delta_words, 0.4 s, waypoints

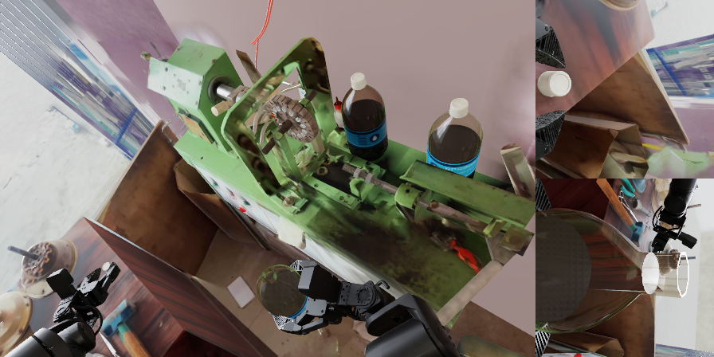R -223 781 226, -86 44 27, 31 1 95, 86. L -838 935 401, -23 54 81, 96 -1 27, 48. Camera 961, -25 80 55, 95 30 0

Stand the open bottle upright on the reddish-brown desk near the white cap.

R right 0 close 41 L right 66 up 88 near 18 tipaway 1 cw 14 tipleft 1 open 1
